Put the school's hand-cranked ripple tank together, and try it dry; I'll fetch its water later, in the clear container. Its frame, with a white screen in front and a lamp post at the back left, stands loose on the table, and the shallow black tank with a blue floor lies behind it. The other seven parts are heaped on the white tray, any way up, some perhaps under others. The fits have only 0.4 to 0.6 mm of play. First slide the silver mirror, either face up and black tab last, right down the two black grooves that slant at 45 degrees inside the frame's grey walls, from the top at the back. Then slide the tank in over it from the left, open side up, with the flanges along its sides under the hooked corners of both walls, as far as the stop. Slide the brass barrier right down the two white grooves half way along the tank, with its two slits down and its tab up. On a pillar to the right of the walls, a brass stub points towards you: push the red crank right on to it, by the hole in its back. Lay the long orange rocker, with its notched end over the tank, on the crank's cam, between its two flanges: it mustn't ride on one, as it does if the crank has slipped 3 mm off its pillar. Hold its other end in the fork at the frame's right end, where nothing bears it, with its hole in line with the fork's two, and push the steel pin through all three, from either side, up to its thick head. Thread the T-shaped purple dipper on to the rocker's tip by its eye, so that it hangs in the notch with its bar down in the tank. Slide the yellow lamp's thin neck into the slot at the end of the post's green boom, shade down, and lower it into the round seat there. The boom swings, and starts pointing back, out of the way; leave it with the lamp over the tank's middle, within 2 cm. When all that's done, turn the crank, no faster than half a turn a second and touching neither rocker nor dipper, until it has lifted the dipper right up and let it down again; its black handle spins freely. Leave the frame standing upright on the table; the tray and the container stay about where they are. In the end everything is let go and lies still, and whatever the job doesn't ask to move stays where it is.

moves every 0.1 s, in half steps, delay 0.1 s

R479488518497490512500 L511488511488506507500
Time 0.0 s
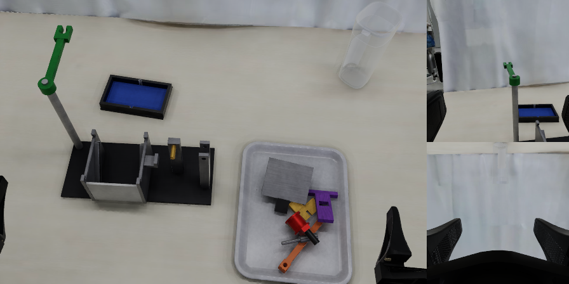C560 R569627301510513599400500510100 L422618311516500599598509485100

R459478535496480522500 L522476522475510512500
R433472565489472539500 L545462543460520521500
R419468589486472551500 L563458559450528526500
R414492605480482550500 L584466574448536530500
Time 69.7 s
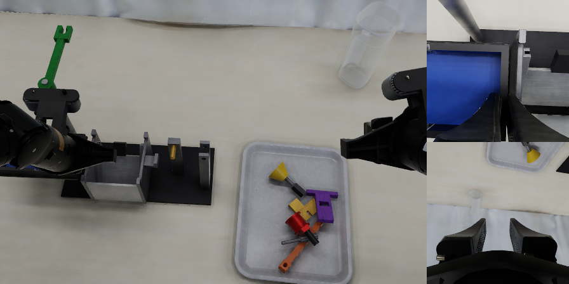C560 R556623329494575566401502489032 L443661338502594534600500494006

L508498503
L504496504
L500496504
L498496504
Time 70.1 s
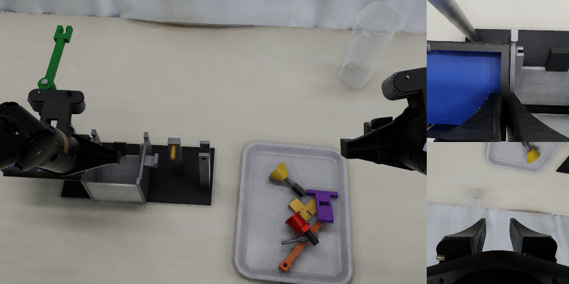C560 R556623329494575566401502489032 L445662338502594534600501493006

L498496504
L498496504
hold
hold
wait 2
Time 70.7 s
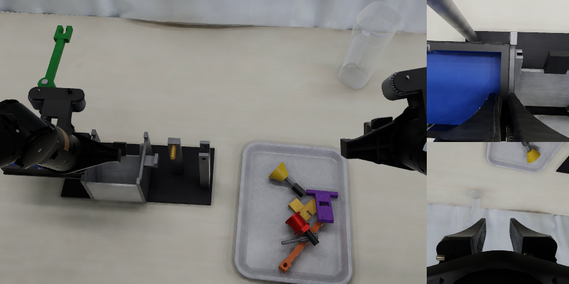C560 R556623329494575566401502489032 L445661338501594534600501493006

hold
hold
L498500502
L496498504
L496498502
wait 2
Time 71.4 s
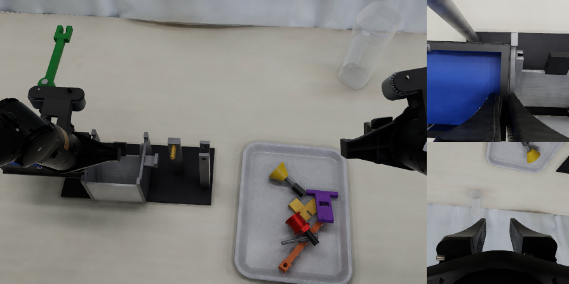C560 R556623329494575566401502489032 L445661338501594534600502493006

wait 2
L502500498
L506500498502498498495
L510500497
L510500497
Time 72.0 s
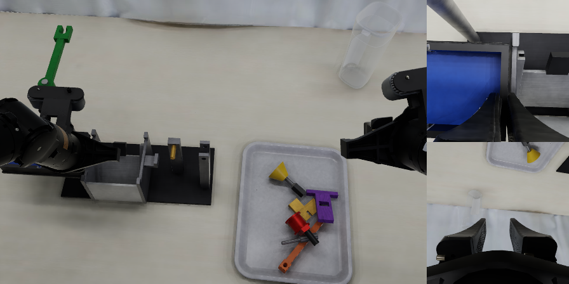C560 R556623329494575566401502489032 L444661338501594534600502493006

L512500497
L514500499
L516500499
L516500499
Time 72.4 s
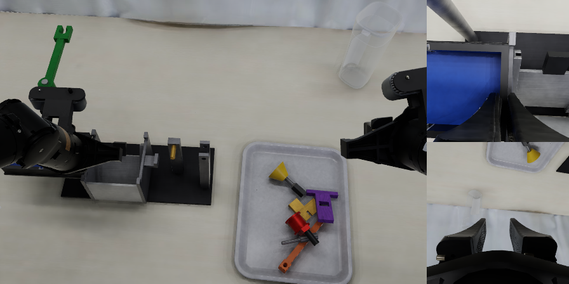C560 R556623329494575566401502489032 L445661338501594534600501494006

L516500499
L518500499
L518500499
L514500499
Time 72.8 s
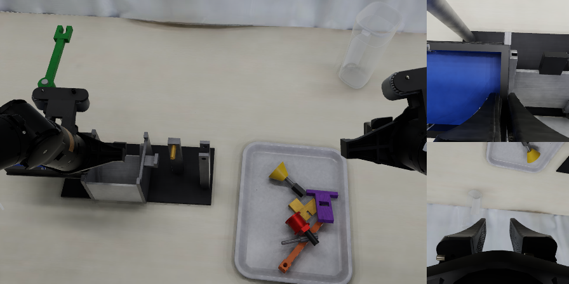C560 R556623329494575566401502489032 L446661338501594534600502494006

L510500499
L508500499
L508500499
L506500500
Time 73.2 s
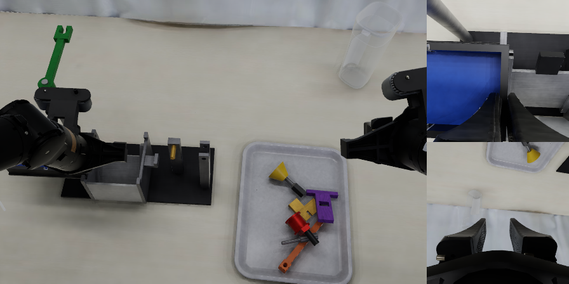C560 R556623329494575566401502489032 L447661338501594534600501494006

L504500500
hold
hold
L518500499
L532498498
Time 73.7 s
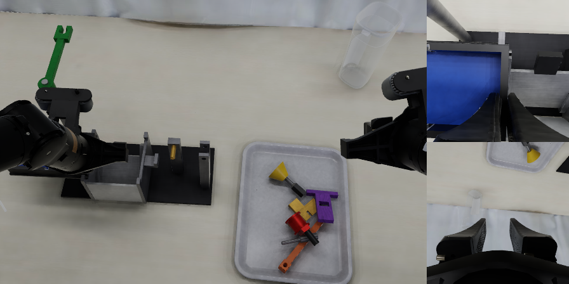C560 R556623329494575566401502489032 L448661338501594534600501494006

L546498496
L548498496498500498495
L544498499
L540498499498500498495
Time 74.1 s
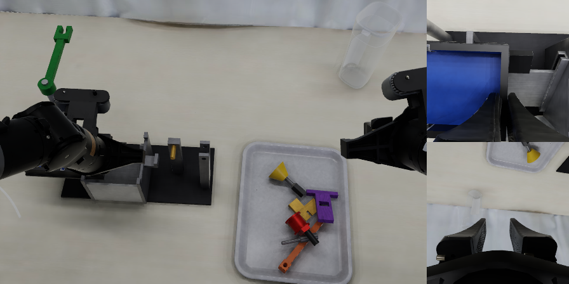C560 R556623329494575566401502489032 L455661337502594534600501493006

L538498497
L538498497
L536500499
L530500500
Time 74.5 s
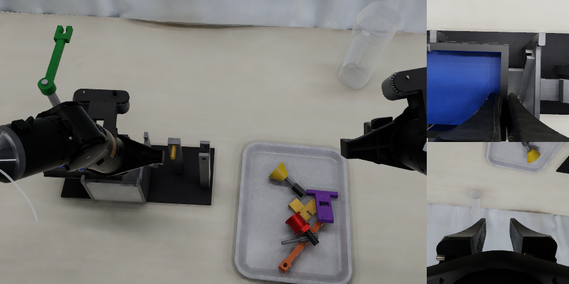C560 R556623329494575566401502489032 L463661337504594534600499492006

L520500500
L514500499
L504502500
hold
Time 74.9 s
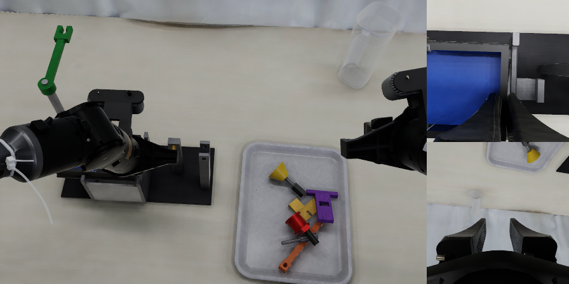C560 R556623329494575566401502489032 L468661337504594534600499493006

L494502502
L492502503
L492502501
L492502501
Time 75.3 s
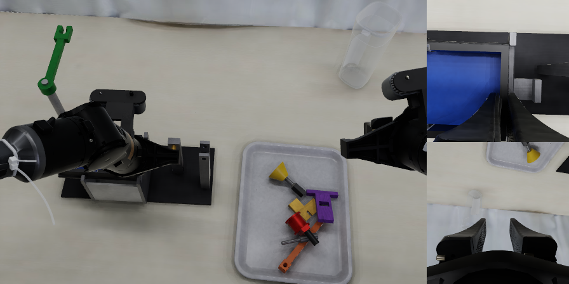C560 R556623329494575566401502489032 L468661337504594534600499493006

L494502500
L494500500
L496500502
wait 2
L504500500
L508500499500498498495
L508498499
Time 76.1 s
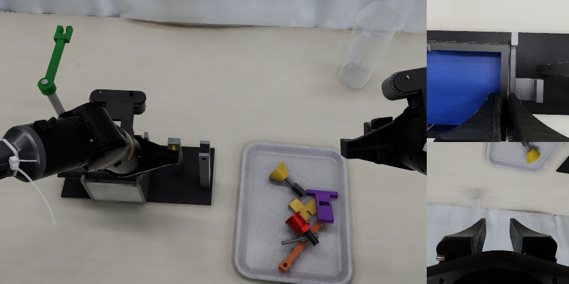C560 R556623329494575566401502489032 L468661337503594534600500493006

L508498501
L508500499
L510500499
L512500497500502500495
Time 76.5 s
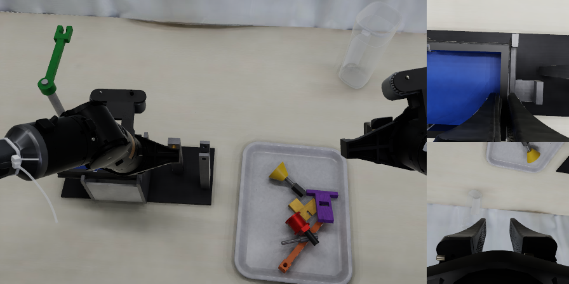C560 R556623329494575566401502489032 L468661337502594534600500494006

L514502497500502502495
L516502497500502504495
L520502496
L520500498
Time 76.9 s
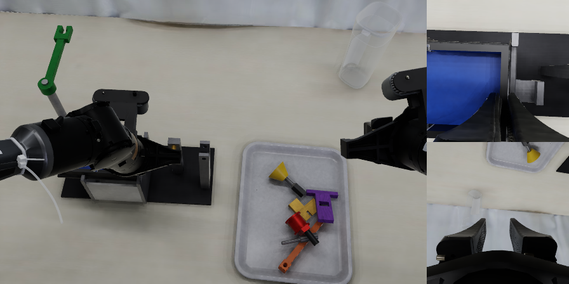C560 R556623329494575566401502489032 L468661337500594534600502494006

L518500497
L514500497
L514500497
L514500497
L514500497
L514500497
L514500497
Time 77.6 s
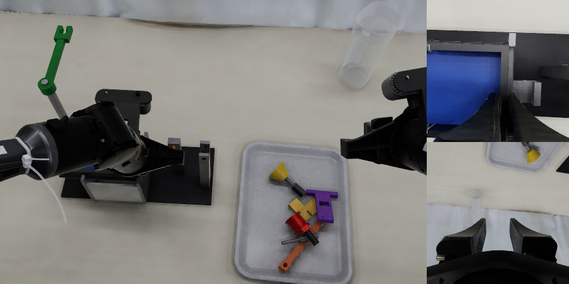C560 R556623329494575566401502489032 L468661337499594533600503494006

L512500497
L512500499
L512500499
L510500499
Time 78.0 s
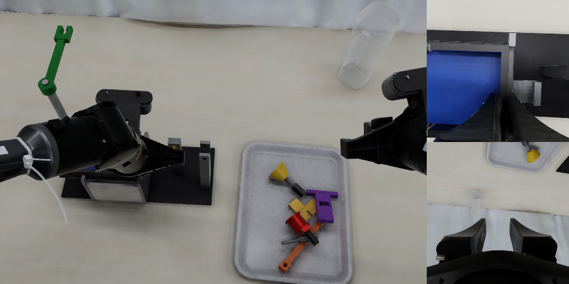C560 R556623329494575566401502489032 L469661337499594534600503494006

L508500499
L508500499
L508500501
L506500500
L506500500
L504500502
L504500500
L504500500
L504500502
L504500502
L504500500
L504500500
L504500500
L504500502
L500500502
L496498502
L492498503
L490498501
L486498501
L484498501
L484496501500500496495
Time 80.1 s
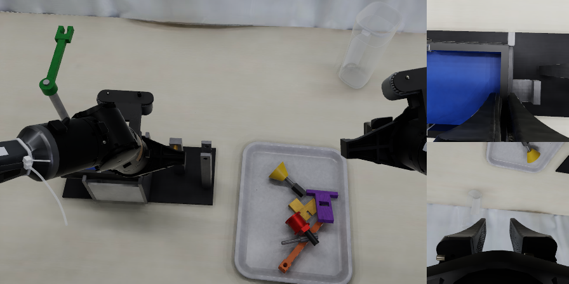C560 R556623329494575566401502489032 L469661337500594534600503494006

L484496501500498494495
L484494503500498494495
L482494503500498494495
L482494503
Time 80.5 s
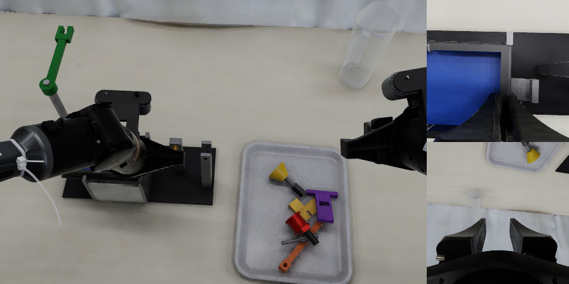C560 R556623329494575566401502489032 L469661336503594534600500493006

L482494503
L486496503
L490496501
L492496501
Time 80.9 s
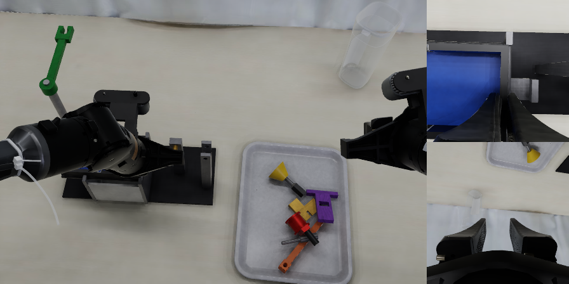C560 R556623329494575566401502489032 L469661336504594534600498492006

L492496501
L494496500
L496496500
L498496500500496502495
L498498500
L500498500
L498498500500498504495
L496500500500496506495
L494500500498496506495
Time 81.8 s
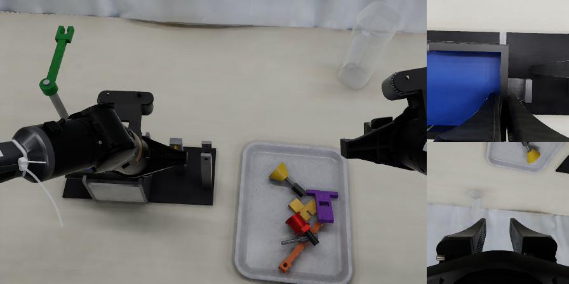C560 R556623329494575566401502489032 L471661336504594534600498492006

L492500501499496508495
L488502501499496508495
L484502501499496508495
L480502502498496506495
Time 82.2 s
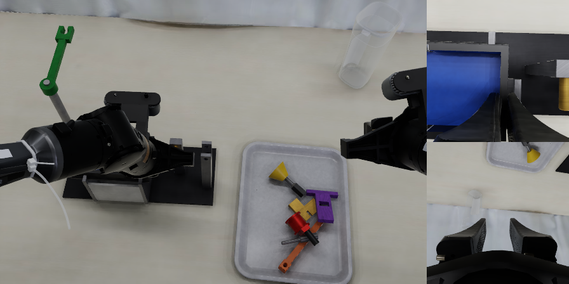C560 R556623329494575566401502489032 L473661336504594535600499492006

L478502502498496506495
L478502502498496506495
L478502502498496506495
L480500502498496506495
L480502502498496506495
L482502501498496506495
L482500501498496506495
L484500501
L488500501
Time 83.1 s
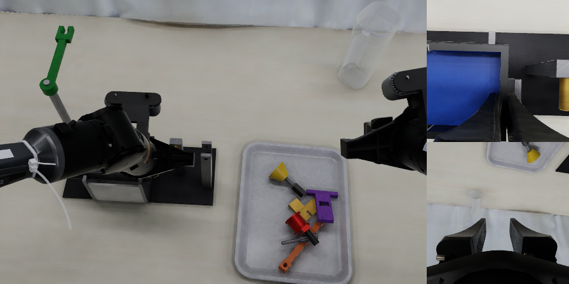C560 R556623329494575566401502489032 L473661336503594535600500493006

L492500501
L494500500
L494500500
hold
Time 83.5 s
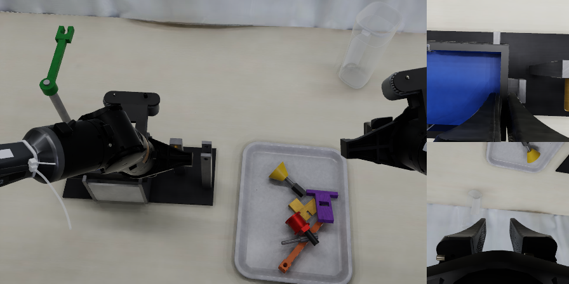C560 R556623329494575566401502489032 L472661336501594535600501493006

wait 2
L504500500
L508500499
L510500499
L514500499
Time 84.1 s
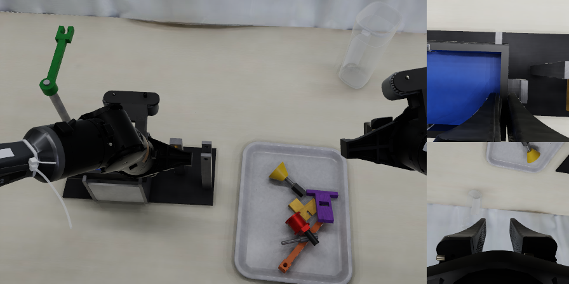C560 R556623329494575566401502489032 L472661336501594534600501494006

L516500499
L520500498
L522500498
L526500498
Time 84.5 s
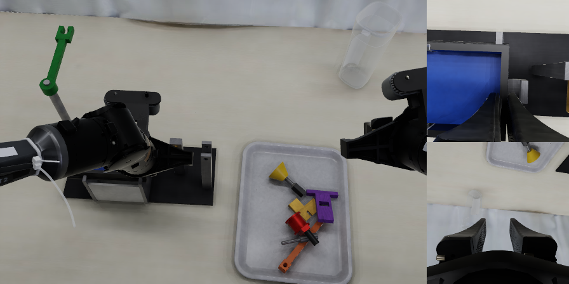C560 R556623329494575566401502489032 L472661336499594534600503494006

L530500498
L532500498502502494495
L530500498502502494495
L530500498502504494495
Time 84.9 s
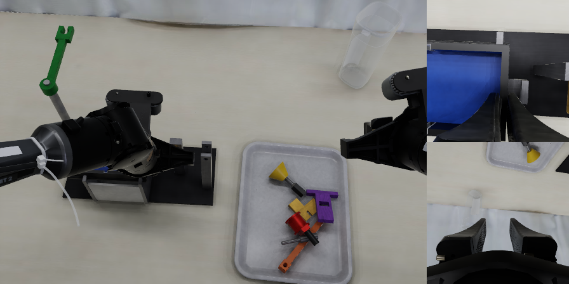C560 R556623329494575566401502489032 L472661336497594533600505495006

L530500498501504492495
L530500498501504492495
L530500498501504492495
L528498498501504492495
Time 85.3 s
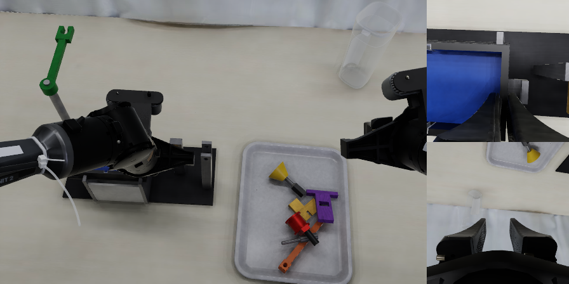C560 R556623329494575566401502489032 L472661336497594533600505495006

L526498498504504494495
L518500499502502494495
hold
hold
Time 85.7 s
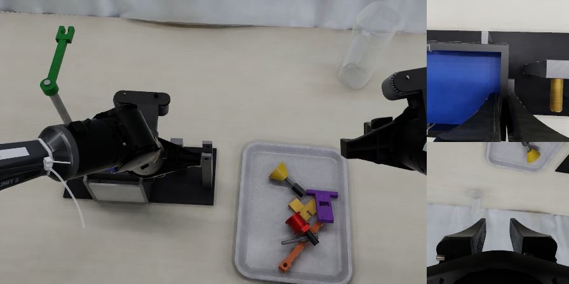C560 R556623329494575566401502489032 L475661336499594534600503493006

L502500502502500498514
L502500502502500498510
L502500500500500498507
L494500498
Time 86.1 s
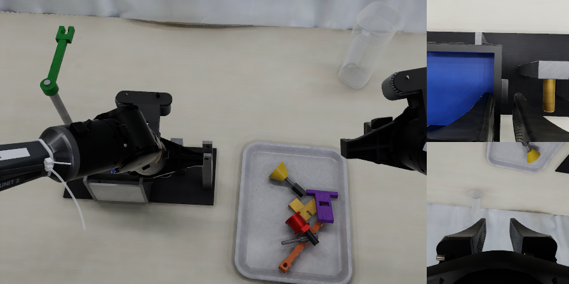C560 R556623329494575566401502489032 L476661336501594534600501493016

L494500500
L494500500
L494500500
L494500500
L494500500
L494500500
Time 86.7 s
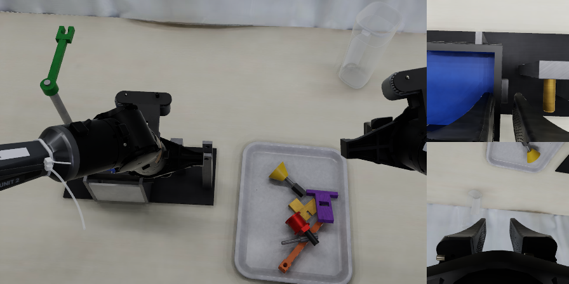C560 R556623329494575566401502489032 L476661336501594534600501494016

L494500500
L494500500
L496500500
L496500500
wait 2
R494526504488500501500 L498488494
R487552507476502504500 L497476490
R480590506458506505500 L497456482
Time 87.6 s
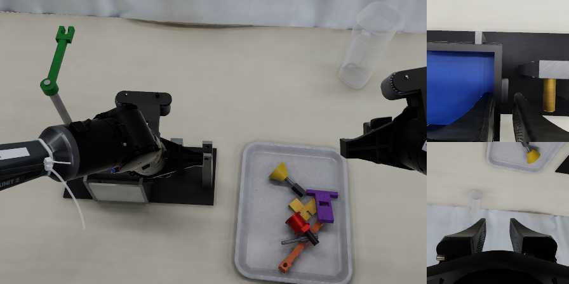C560 R556624329494576565401501489032 L476661336501594534600501493016

R474618502444510506500 L498438478
R475632492438514505500 L511440461501512488500
R475634484436516503500 L520452446500524478500
R478632472438518499505 L556478440506544469500
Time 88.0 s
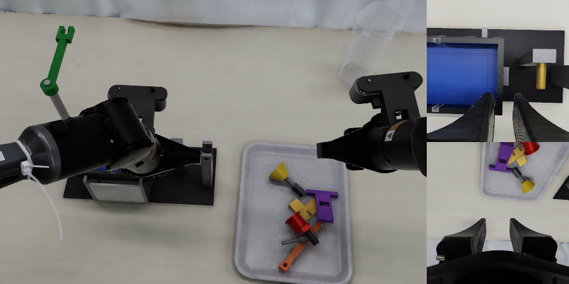C560 R552643330495591541400497494032 L476653332504594533600499491016

R479628463438518497505 L588500441513558463500
R485610461445516494500 L618516447521568462500
R489594461451514494500 L633522450529570464500
R493566466463512495500 L633520450535570465500
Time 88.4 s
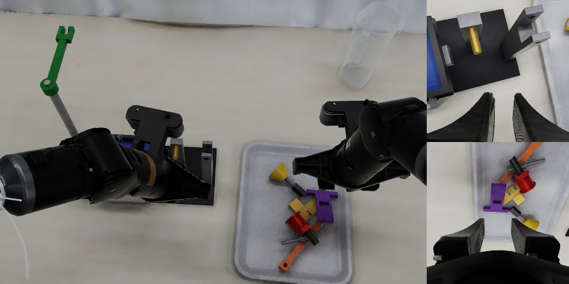C560 R549663324499600510400498504036 L489654323531589533590483461016

R496548472472508496500 L626522444540568467500
R496526480482506497500 L618522441543562465500
R497514486490504499500 L614520441545556460500
R497506490494502498500 L601526454547542458500
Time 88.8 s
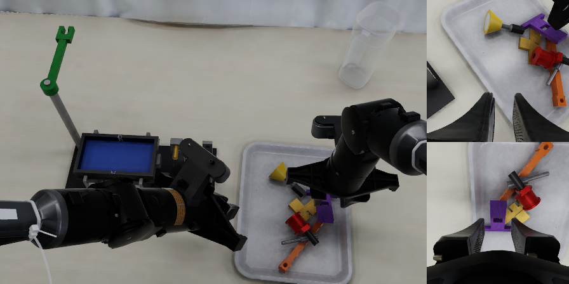C560 R549670321501600497400502507036 L508658314559574533565480427016

R499504492 L590532465545530456500
R499504492 L564528475539520461500
R499504492 L545520483533514465500
R500502494 L525508486526508472500
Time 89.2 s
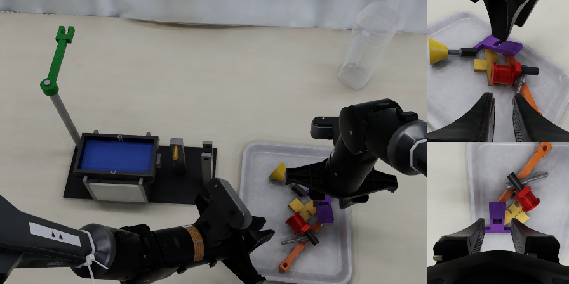C560 R548670321502600496400502508036 L521665308578552535548487413016

R500502496 L515502487518506479500
L507498489511504487500
L506496494505502492500
L504496494
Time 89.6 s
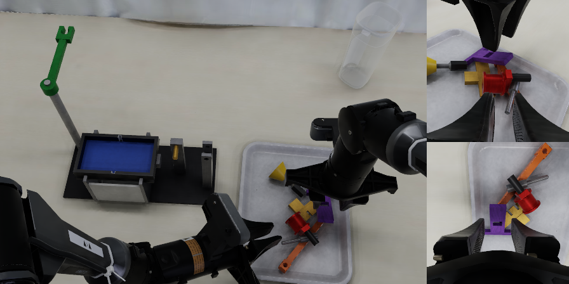C560 R548670320502600495400502508036 L524666307584540537544491411016

L502498494
L502500494
L500500494
L500500496
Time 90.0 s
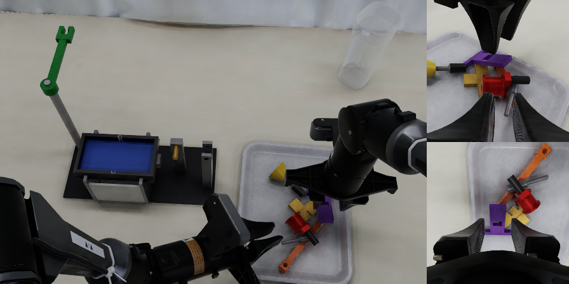C560 R548670320502600495400502508036 L524666307584539537543491410016

hold
hold
hold
R500514496500502502500
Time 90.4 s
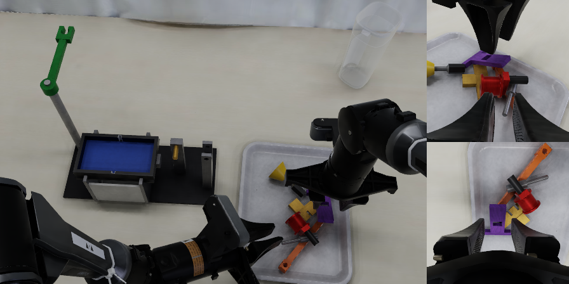C560 R548670320502600495400502508036 L524666306585539537543491410016

R502530494
R501544492
R502554494
R502546496
R500534496
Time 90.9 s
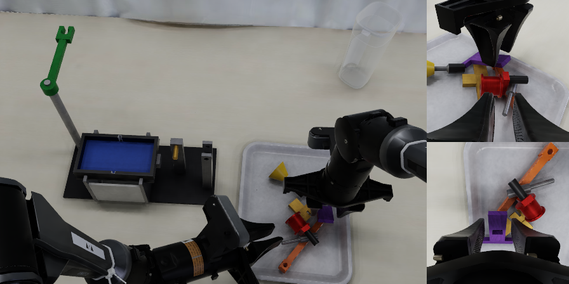C560 R548676319502600494400502509036 L524666306585539537543491410016

R500524496
R500518496
R500512496
R500508496
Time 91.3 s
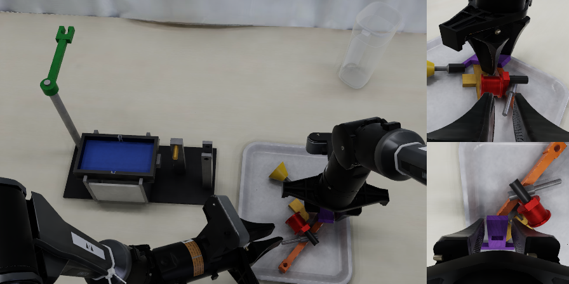C560 R548680319501600494400502509036 L524666306585539537543491410016

R500506496
R500506496
R500506496
R500506496
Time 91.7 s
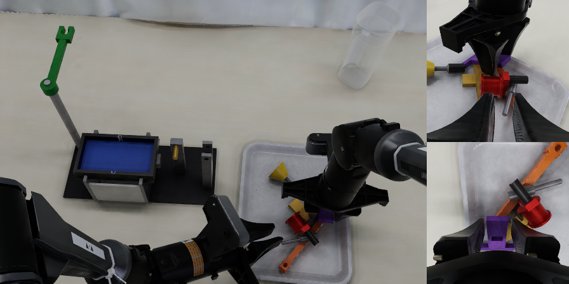C560 R548680319501600494400502509036 L524666306585539537543491410016

R500504498
hold
R500500500500500500476
R500500500500500500476
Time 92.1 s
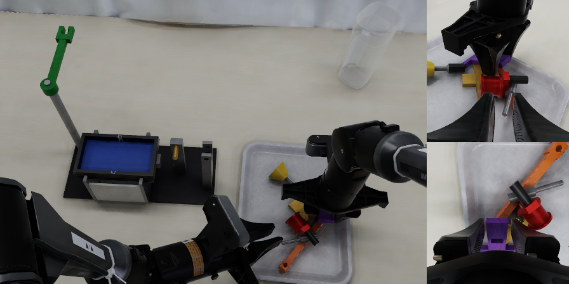C560 R548681319501600495400502509031 L524666306585539537543491410016

R500500500500500500487
R500500500500500500488
R500500500500500500488
hold
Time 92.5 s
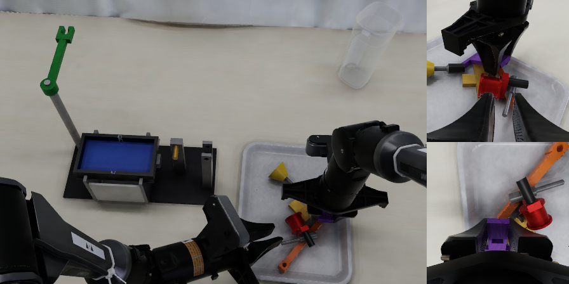C560 R548681319501600495400502509026 L524666306585539537543491410016

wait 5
R500488500
R500478500
R502462500
R500448502
R502438524506508498490
R503432544508514493490
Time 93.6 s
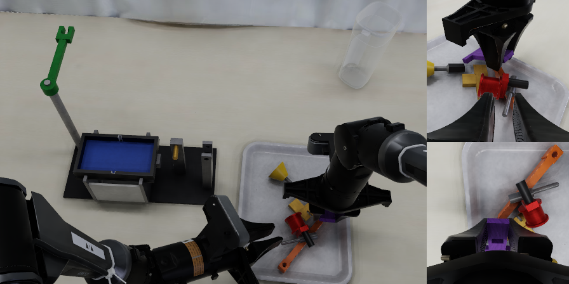C560 R548677318501600494400502509026 L524666306585539537543491410016

R505452586517532487490
R507474620523546480490
R509494642529556480490
R507502646531560480490
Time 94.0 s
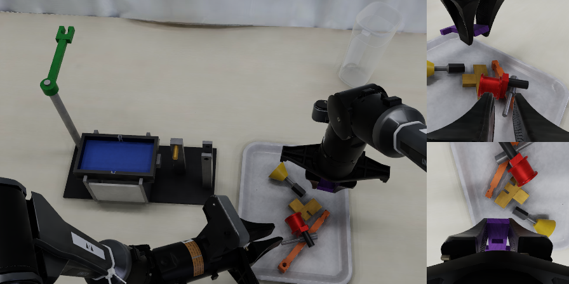C560 R548671332507600502404506528026 L524666306585539537543491410016

R503504648537562483490
R501502648541562485490
R502514626537552489490
R500524604534544493490
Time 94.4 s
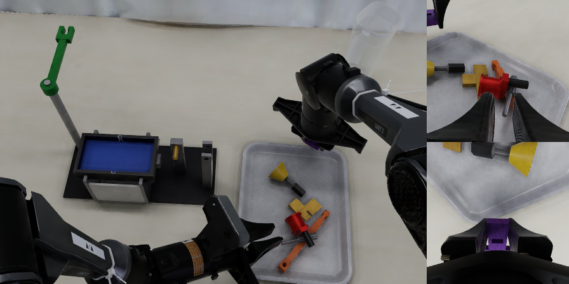C560 R548675355519597515421506560026 L524666306585539537543491410016

R501534566522526496490
R501536538514512497490
R502522522508502497490
R501508516506498498490
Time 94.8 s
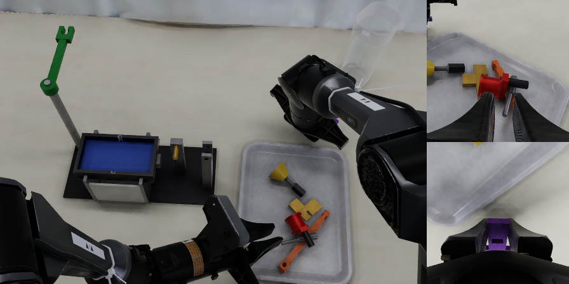C560 R547682363524595521431502572026 L524666306585539537543491410016

R501498514
R503496512
R503494510
R503492510
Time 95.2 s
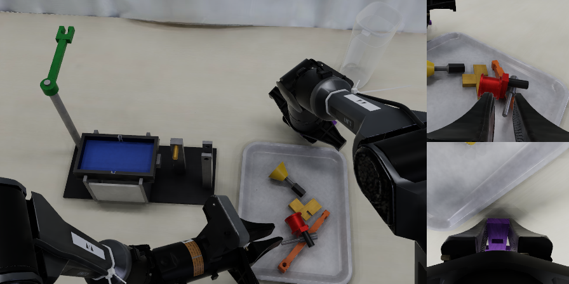C560 R547684364524595521431501572026 L524666306585539537543491410016

R503492510
R503492510
R503492510
R503492508
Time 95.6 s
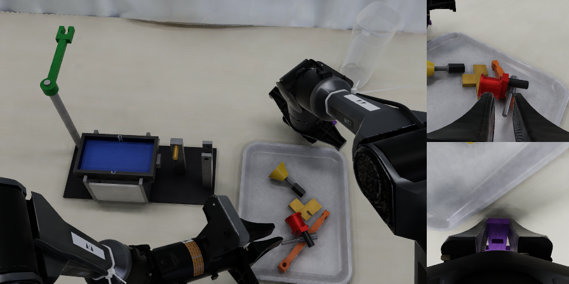C560 R547684364524595522431501572026 L524666306585539537543491410016

R501492508
R500494506
R500494504
R500496502
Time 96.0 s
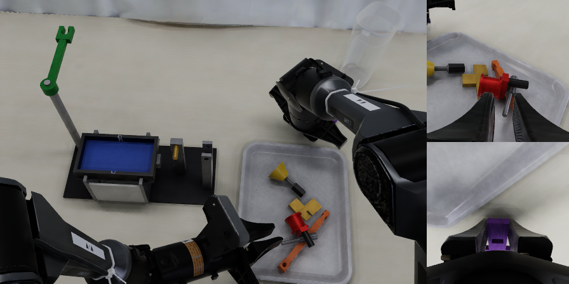C560 R547684365525594523430501571026 L524666306585539537543491410016

hold
hold
R500498500500500500514
R500498500500500500511
R500498500500500500507
